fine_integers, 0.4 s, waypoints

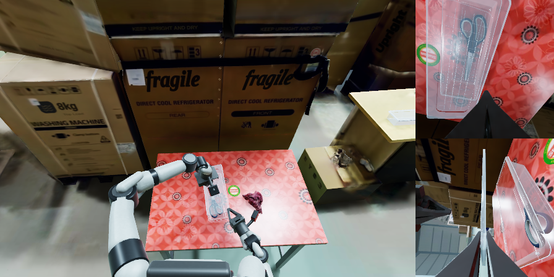R 361 -143 134, 87 49 -7, 2 -18 -98, 6. L 458 -28 214, 0 0 -100, -38 92 0, 0. Camera -103 -41 1169, 68 1 -74, 1 -100 0
36141,-14306,13416,-15616,7435,-9248,629,45827,-2823,21391,-6087,30791,64,0

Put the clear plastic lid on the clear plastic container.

35581,-14469,12936,-15560,7625,-9039,0,45829,-2829,21405,-6087,30802,68,0
